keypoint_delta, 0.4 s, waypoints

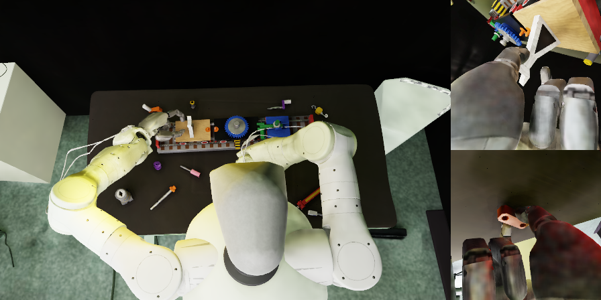R 16 1284 220, 9 99 -15, 86 0 51, 14, tips -28 -86 195, -26 -104 196, -15 -76 99, 4 -80 92, 22 -87 79. L -176 1171 492, 76 65 6, -8 -1 100, 30, tips -35 85 195, -33 122 194, -12 79 97, 5 80 91, 24 86 80. Camera 1301, -1 95 32, 100 1 0

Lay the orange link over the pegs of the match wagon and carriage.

R501464515501501508480501486t500500500m500500500 L500500500500500505501500496t500500500i500499500m500500500
